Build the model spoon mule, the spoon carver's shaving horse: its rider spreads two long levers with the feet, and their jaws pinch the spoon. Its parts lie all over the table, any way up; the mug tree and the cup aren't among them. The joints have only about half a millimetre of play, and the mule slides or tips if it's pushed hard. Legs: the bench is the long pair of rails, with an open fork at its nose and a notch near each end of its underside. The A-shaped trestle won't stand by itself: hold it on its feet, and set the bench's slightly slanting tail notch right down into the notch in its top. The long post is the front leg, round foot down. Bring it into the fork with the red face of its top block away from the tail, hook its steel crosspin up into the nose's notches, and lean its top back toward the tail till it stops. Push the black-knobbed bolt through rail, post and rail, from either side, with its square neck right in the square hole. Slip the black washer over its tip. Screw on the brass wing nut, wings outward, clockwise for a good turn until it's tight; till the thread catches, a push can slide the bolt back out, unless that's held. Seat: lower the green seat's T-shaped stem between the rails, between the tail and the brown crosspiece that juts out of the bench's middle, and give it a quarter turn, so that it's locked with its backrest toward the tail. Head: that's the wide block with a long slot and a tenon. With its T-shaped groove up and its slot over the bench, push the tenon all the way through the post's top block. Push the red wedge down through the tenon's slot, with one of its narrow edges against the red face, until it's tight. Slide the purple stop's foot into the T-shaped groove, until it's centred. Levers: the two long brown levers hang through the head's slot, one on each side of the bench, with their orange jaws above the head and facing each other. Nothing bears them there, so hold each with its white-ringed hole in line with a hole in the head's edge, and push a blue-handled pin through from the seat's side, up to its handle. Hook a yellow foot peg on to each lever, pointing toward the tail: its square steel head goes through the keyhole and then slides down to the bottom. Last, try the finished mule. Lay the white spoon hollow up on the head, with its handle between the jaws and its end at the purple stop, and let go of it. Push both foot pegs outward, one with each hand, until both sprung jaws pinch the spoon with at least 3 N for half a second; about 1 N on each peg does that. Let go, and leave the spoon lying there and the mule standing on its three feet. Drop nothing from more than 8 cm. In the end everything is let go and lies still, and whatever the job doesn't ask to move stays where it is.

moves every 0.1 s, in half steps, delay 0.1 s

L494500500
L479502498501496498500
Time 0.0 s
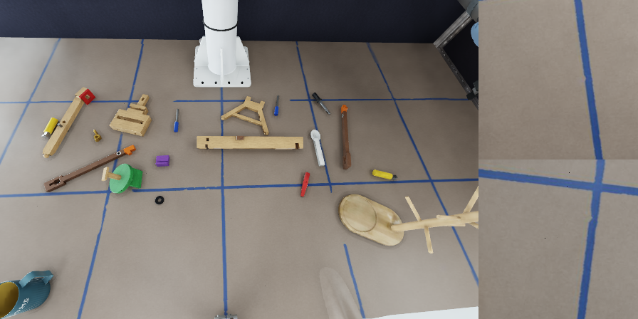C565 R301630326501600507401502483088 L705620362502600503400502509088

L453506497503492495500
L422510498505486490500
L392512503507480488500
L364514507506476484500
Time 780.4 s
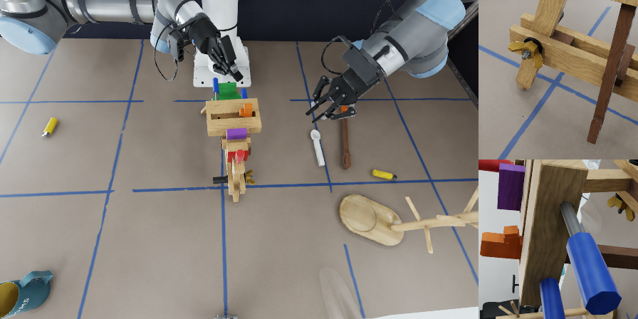C565 R509601357565530430480595522000 L561616337442577473448491585026

L654496504521484458500
L672490516525482457500
L680484530529480458500
L675478542530478462500
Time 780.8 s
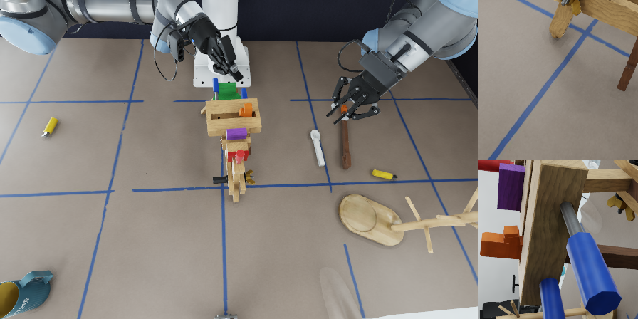C565 R509601357565530430480595522000 L578616337458587476442494581026

L659474549530480468500
L633474548526482474500
L597478540520486482500
L562486527513490488500
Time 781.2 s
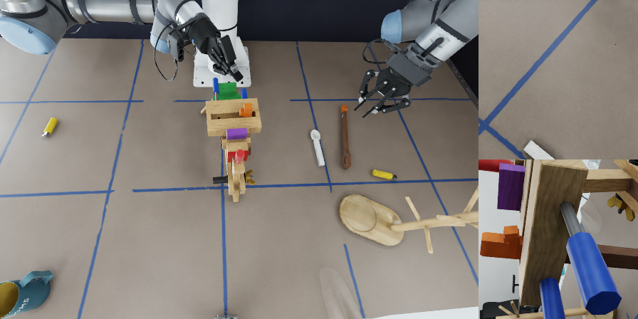C565 R509601357565530430480595522000 L597613342473595485434493575026

L536492516508494493500
L517496509
L507498504
hold
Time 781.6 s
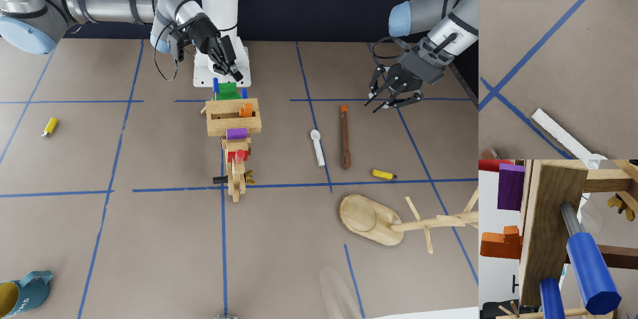C565 R509601357565530430480595522000 L603612345477597488432492573026

hold
hold
hold
L502504499
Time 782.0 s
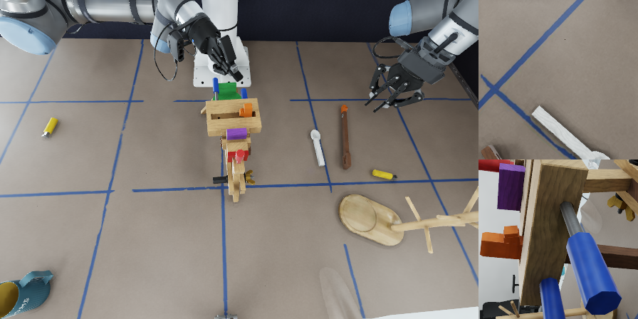C565 R509601357565530430480595522000 L604612345477597489432492573026

L507512496503498497500
L515524494508494493500
L526540490515490487500
L536554487522484483500
L545566489529480477500
L552574493536478473500
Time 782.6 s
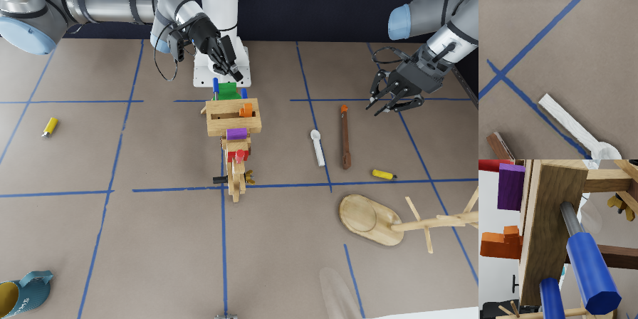C565 R509601357565530430480595522000 L607615344482598493428492569026

L556576498543474468500
L560576505547472467500
L559570516552470466500
L557562525554468465500
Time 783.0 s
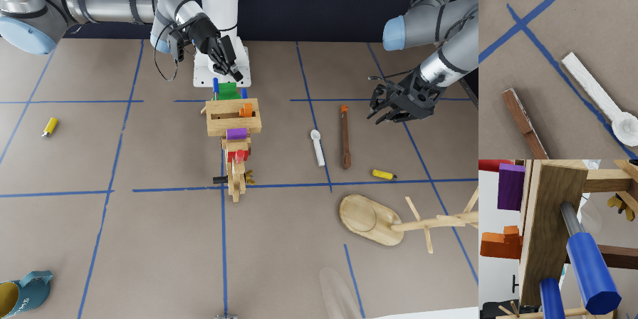C565 R509601357565530430480595522000 L614624343494599508420490560026

L550550535556466464500
L544536541558466464500
L533520549558466464500
L524506553557466466500
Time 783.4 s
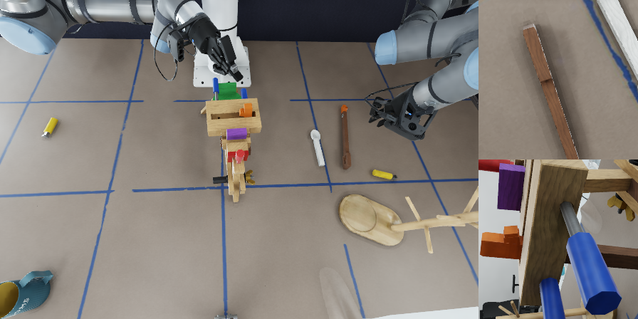C565 R509601357565530430480595522000 L621631347506595531411491545026

L515492556555468469500
L504482557552468472500
L495474554548470473500
L490468549543474477500
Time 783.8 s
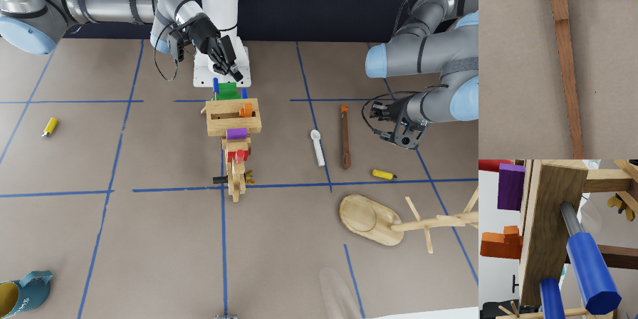C565 R509601357565530430480595522000 L623631353512584553405494531026

L486468544536478481500
L486470536529482485500
L487478527522488489500
L490486515515492494500
